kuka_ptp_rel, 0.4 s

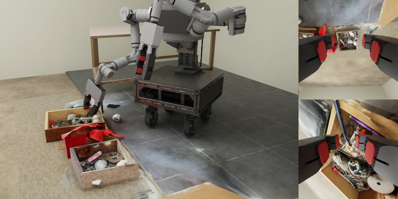R joints 107 -103 111 67 -45 -78 2, 309 -675 73, -8 -43 -90, 17 88 -44, 70. L joints -166 -115 143 -57 -44 104 151, 596 30 545, 20 -14 -97, 63 78 2, 106. Torso joints 130. Base. Camera 1878 841 949, -81 -48 -34, -51 86 0

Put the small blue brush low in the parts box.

R: PTP_REL {A1 0.16, A2 0.02, A3 0.04, A4 -0.22, A5 0.12, A6 -0.19, A7 -0.10}
R: GRIP(69.7)
